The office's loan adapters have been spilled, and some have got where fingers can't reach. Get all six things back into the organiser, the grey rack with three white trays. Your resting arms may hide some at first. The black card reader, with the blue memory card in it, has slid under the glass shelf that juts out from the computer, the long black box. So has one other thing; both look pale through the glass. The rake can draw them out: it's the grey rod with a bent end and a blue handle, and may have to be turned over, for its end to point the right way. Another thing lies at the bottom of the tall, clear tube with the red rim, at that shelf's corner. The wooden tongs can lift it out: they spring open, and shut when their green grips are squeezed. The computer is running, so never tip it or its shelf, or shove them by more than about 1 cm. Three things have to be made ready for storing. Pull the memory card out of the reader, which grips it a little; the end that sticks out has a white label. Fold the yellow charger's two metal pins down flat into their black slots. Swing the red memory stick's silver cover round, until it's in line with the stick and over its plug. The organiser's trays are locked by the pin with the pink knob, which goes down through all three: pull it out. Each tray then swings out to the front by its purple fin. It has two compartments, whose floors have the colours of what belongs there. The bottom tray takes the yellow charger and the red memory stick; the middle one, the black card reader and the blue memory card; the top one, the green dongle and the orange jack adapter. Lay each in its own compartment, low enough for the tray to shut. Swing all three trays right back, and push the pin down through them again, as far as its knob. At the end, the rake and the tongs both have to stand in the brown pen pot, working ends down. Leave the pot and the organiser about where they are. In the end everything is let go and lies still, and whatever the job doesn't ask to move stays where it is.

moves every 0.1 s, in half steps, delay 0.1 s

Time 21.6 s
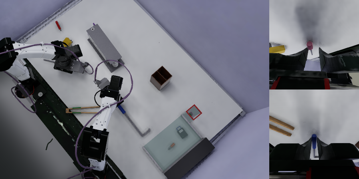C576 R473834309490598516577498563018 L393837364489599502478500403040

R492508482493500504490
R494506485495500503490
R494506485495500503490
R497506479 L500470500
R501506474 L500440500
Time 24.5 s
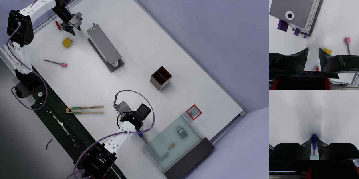C576 R497837280487598518578499562018 L417822409556570455445491417040

R504494467 L533494529500502468500
R498494473 L530492524501500474500
R492494479497496502490 L528492523502498476500
R493494483495490503490 L527490522502496480500
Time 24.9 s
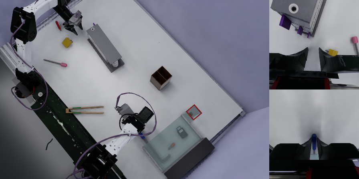C576 R499837277487597518578498562018 L419826411560565453443493418040

R496494486497486502490 L526490524502496480500
R498492489497480502490 L526488524503496482500
R503492494497478502490 L525486523503496482500
R506492494497476502490 L523484519503496482500
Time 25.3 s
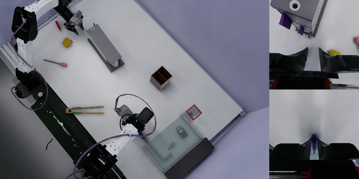C576 R499837276486597517574499567018 L420827413560564453443494418040

R509492499498478501490 L521482516502496483500
R510492501498478501490 L520482514502496483500
R510492501498480501490 L520480514502496483500
R510492501498480501490 L520480514502496483500
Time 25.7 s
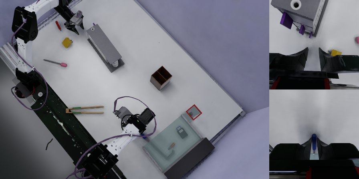C576 R500837276483597515566500575018 L421828413561564454443495418040

R510492501498482501490 L519480512500496484500
R510492501498482501490 L519480512500496484500
R509492499498482501490 L519480512500496484500
R509492499498486501490 L519480512500496484500
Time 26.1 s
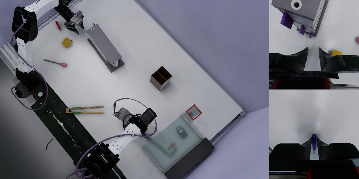C576 R501837276482597514561500579018 L421828413561564454443496418040

R504494500497490499490 L519480512500496484500
R503494501497494499490 L519480512500496484500
R503494501 L516482511501498486500
R503494501 L511488507500498488500
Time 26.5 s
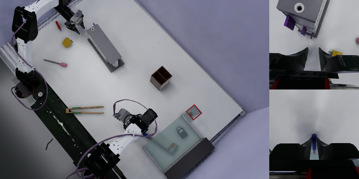C576 R502837276482597514558499582018 L422826414564562454443498418040

R503494501 L506494506500498493500
R502494499 L502496503
R502494499 L500498504
R502494499
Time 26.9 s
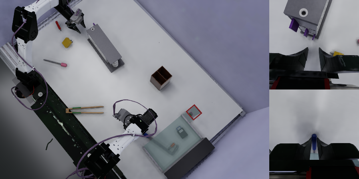C576 R502837276482597514557499582018 L423826414565561454443499418040

R502494499
R502494499
R502494499
R500496500
hold
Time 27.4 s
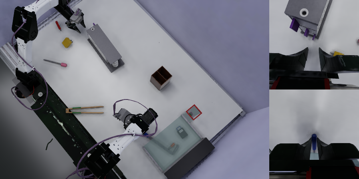C576 R502836276482597514557499582018 L423825415566560455444499417040

hold
hold
hold
hold
R491500505 L508506490
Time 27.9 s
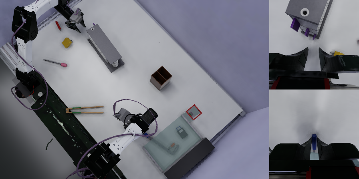C576 R502836276481597513557500582018 L423825415566560455444500417040

R482500513 L519512482
R473500521 L527516475
R469500525501502502490 L530516468
R469500525 L533508469
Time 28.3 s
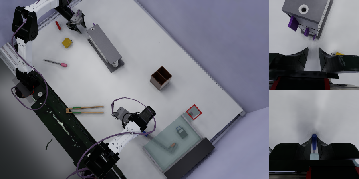C576 R500836277481598512555501583018 L424828414566560455444500417040

R469500525503506501490 L532500472
R463500528503506501490 L525492479
R459498533504506502490 L519486482
R452498537504506502490 L518480483
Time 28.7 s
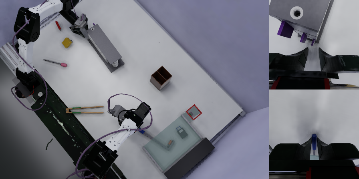C576 R494836281481598511555502584018 L428832411565560454443498418040

R449498539505506501490 L518478483
R446498543505508501490 L515474486
R445498544506508503490 L512472488
R445498544506510503490 L508472490
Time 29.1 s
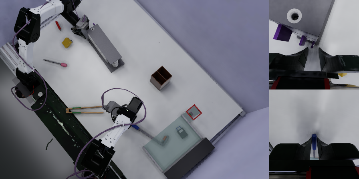C576 R486836286481598510554502584018 L430833410566560454444498417040

R445498544506508503490 L506472490
R444498547506508503490 L506472490
R445496548506508503490 L505472488
R453498546506510503490 L505472488
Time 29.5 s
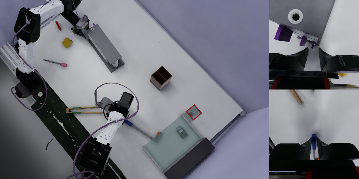C576 R479836290480598509554503584018 L430833410566560454444498417040

R459498540506510503490 L505472488
R468498533506510503490 L505472488
R473498530506508503490 L506472490
R475498529506506503490 L507474491
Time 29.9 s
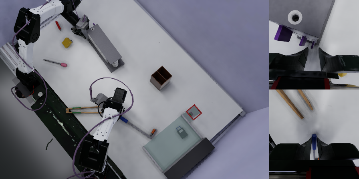C576 R473836295480597510555503583018 L430832409566560455444499417040

R475498529506506503490 L506484494
R473500530506504503490 L501496495
R473498530506504503490 L500500496
R480498526506504503490
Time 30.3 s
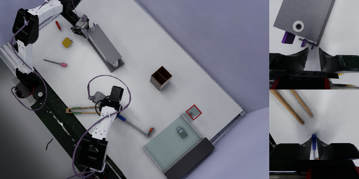C576 R470836297480597510556503583018 L430830409566560455444500417040

R486498520506504503490
R495492515503504498490
R499486510501504495490
R502470511499504494490
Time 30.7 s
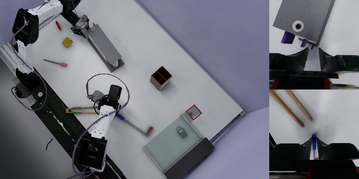C576 R469835298480597511556502583018 L430830409566560455444500417040

R504458507499506494490
R511450510497508495490
R513448511498510497490
R531460526496516498490
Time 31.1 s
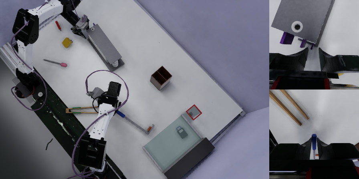C576 R470828302484598512557499582018 L430830408566560455444499417040

R549480536497524499490
R564498546496530500490
R572504548496532500490
R573500553498532501490
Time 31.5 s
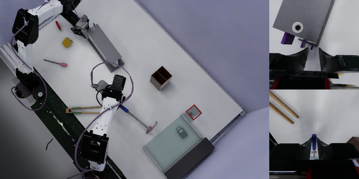C576 R478826310485598513565500576018 L430830408566560455444500417040

R569496555500530500490
R566496554500530500490
R568498553498532501490
R547498533498524501490
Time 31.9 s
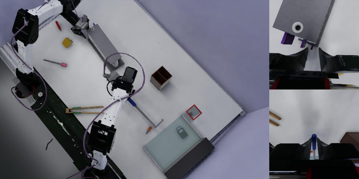C576 R487826319487598515573499568018 L430830408566560455444500417040

R543504526498524501490
R537508520499522503490
R535506524501520502490
R531520517502516503490
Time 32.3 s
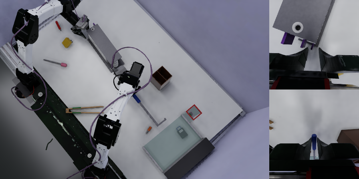C576 R495827325488598515580500560018 L430830408566560455444500417040

R519526505502510503490
R513524502505508504490
R506524503506506503490
R505528501507504505490
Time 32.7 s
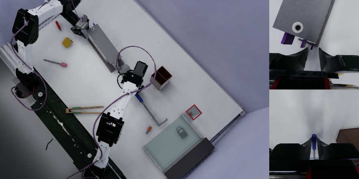C576 R497829325488598515581500558018 L430830408566560455444500417040

R502532499507504508490
R500526500507504508490
R501522502509504507490
R498520501509502507490
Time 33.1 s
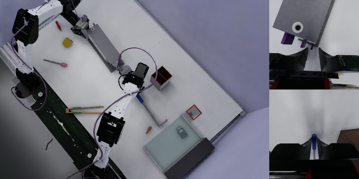C576 R498832325488598517582500557018 L430830408566560455444500417040

R497520499509502507490
R500516500510502508490
R501510502510502506490
R499504503510502506490
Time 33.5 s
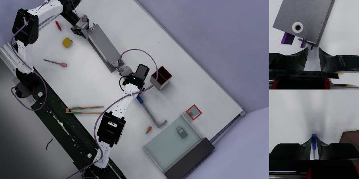C576 R498835325486597518582501557018 L430830408566560455444500417040

R499502503509500504490
R497498502507500505490
R497496502506500503490
R498496501506500503490
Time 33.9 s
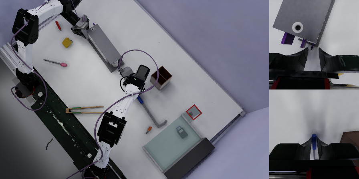C576 R498836325486597519583501556018 L430830408566560455444500417040

R498496501506500503490
R498496501506500503490
R498496501506500503490
R498496501506500503490
R498496501506500503490
R498492501
R499488503505500501490
R499488505
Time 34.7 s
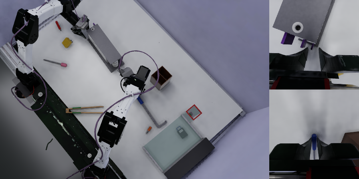C576 R498837324485597519582502557018 L430830408566560455444500417040

R499488505
R498488504
R498488504
R499488505
R498488504
R499488505
R498488504
R498488504
R498488504
R499488505
R499488505
R504488495 L503502498500502500480
R510490485 L506504499500504500480
R517492474505500501490 L500504488500500500486
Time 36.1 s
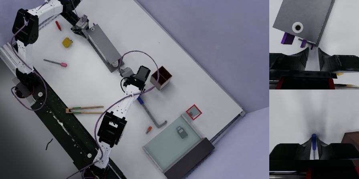C576 R498837324485597519582502557018 L430830408566560455444500417028

R522492466 L493504483
R530492459 L486504476500494500500
R533492453 L484496477500492500500
R536492451 L481492476502490499500
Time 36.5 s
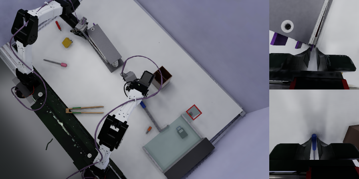C576 R502837318484597520583502556018 L429831405566560455444499417020

R539494447 L482490478503488501500
R539494447 L480494474501486502500
R537494448 L478494474501484502500
R537494448504496500490 L478496474501484502500
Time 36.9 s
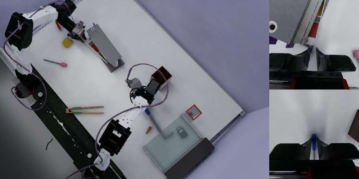C576 R508837309484596521584502555018 L425831400568560458448499414020

R537494448 L476498470502482503500
R537494448 L476500468504482502500
R535494449 L477500465505480504500
R528494456 L478502459505478504500
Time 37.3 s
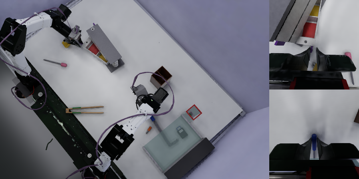C576 R514837301483596523584502554018 L421830392571560463455499411020

R520494463 L481502456503476505500
R516494468 L482504450503474505500
R514494469 L484504449503474505500
R507494477 L490504448504472507500
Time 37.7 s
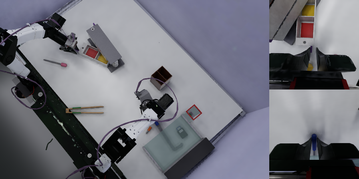C576 R519837295484596524583500555018 L417830381573561470463499407020

R502494483 L493504448502472508500
R503494498498494501490 L497504448501470506500
R508494509498494501490 L502504448501468506500
R517494518498492501490 L506504448501466506500
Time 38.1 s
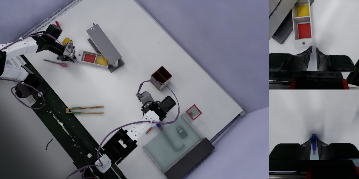C576 R521837294484596524583500556018 L414830369574563477471499404020

R526494524501492502490 L509504448500464507500
R531500528499490503490 L514504452499462505500
R529508522497490502490 L515504454499458505500
R526508520495492503490 L520504456499456505500
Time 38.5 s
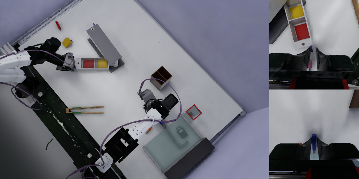C576 R525835297484595525581498559018 L415830356575565483479500402020

R520508518496492505490 L526502457499456505500
R515508514494492506490 L531502466500454504500
R510508513496492505490 L532500472499454503500
R504508507496496505490 L533500481501454502500
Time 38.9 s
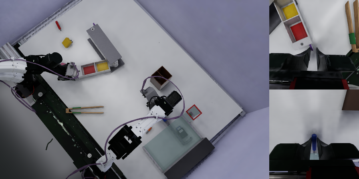C576 R529835301484595525578497562018 L417830342573568491489498401020

R501508502496498505490 L536498486502456499500
R498508501496498505490 L539496491503460498500
R501508502496498505490 L545486494503464494500
R501510502 L554476494503466489500
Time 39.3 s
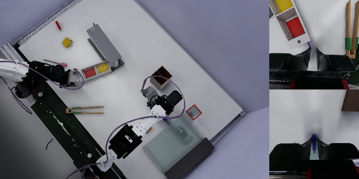C576 R529835301483595524578498563018 L417834336568573499500498400020

R501510502 L562468491504468486500
R501510502 L560464500504474484500
R501510502 L554462510505478481500
R501510502 L544440516504480479500
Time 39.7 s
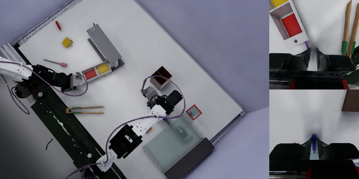C576 R529835301483595524577498563018 L419835333566575502505498400020

R501510502 L539420514504484479500
R501508502 L538420517505486481500
R500504500 L531418514505488481500
L524428514506488487500
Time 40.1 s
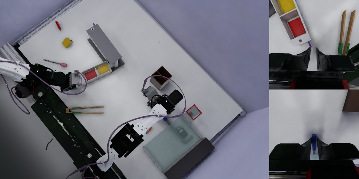C576 R529836301481596523577500563018 L420829333569572504508497400020

L515436514507490491500
L515450514507490491500
L514456515506490494500
L514462515506490494500
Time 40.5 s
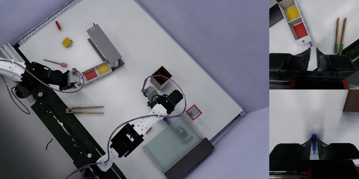C576 R529836301481596523577500564018 L420822333571570504508497400020

L515458514506490494500
L519456512507490491500
L519458512506490490500
L519458512506490490500
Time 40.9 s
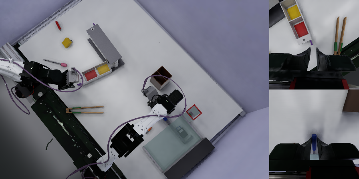C576 R529836301481596523577500564018 L419820333570571504509497400020

L520458514506490490500
L522456515506490490500
L524460514506490490500
L524466514506490490500
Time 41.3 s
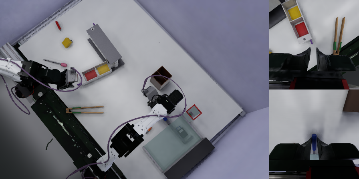C576 R529836301481596523577500564018 L418818333570571504509497400020

L524470514506490490500
L524470514506490490500
L524470514506490490500
L526470513506490490500
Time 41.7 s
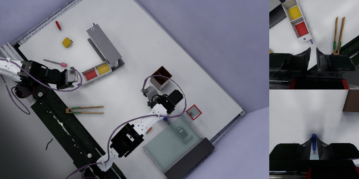C576 R529836301481596523577500564018 L418818333569572504509498400020

L526468513506490490500
L529468513505490488500
L529468513505490488500
L527470514505490488500
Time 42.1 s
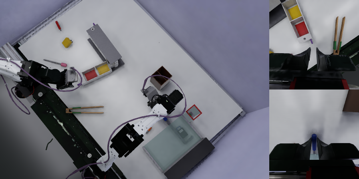C576 R529836301481596523577500564018 L418818333569572504509498400020

L527470514505490488500
L527470514505490488500
L526470513505490488500
L526470513505490488500
L525472511506492490500
L524476509504492491500
L522478510504494491500
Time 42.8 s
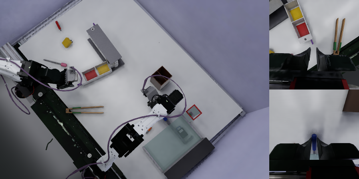C576 R529836301481596523577500564018 L418817333570571506510498401020

L521480508504494491500
L521480508504494491500
L521480508504494491500
L521480508504494491500
L521480508504494491500
L521480508504494491500
L520482507502494492500
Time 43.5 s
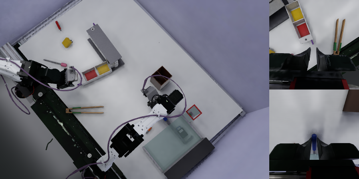C576 R529836301481596523577500563018 L419816334571571507511499401020

L518484503503496494500
L511492503
L505498501
L504500500
